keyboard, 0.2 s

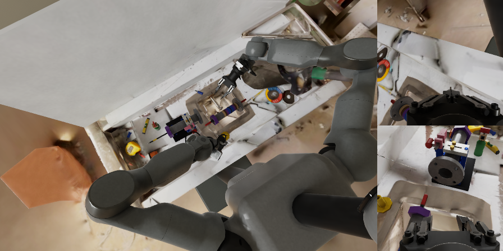R 174 903 347, -44 77 -47, -73 0 68, 46. L 207 884 70, 60 79 14, -41 45 -79, 1. Camera 1069, 0 98 18, 100 0 0

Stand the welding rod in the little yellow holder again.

L> d21 r18 w14 k4 q6 l8 x1
